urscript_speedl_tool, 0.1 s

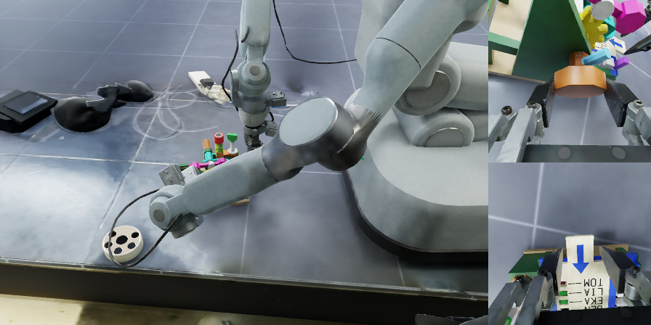R 25 786 906, 1 100 -1, 18 -1 -98, 43. L -81 769 768, 21 60 77, 84 -51 17, 48. Camera 873, 0 65 76, 100 0 0

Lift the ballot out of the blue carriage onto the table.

speedl(in_tool([0.000, 0.004, 0.027, 0.00, 0.00, 0.00]), a=5) # right
rq_move(145) # right
speedl(in_tool([0.000, 0.000, 0.000, 0.00, 0.00, 0.00]), a=5) # left
rq_move(152) # left
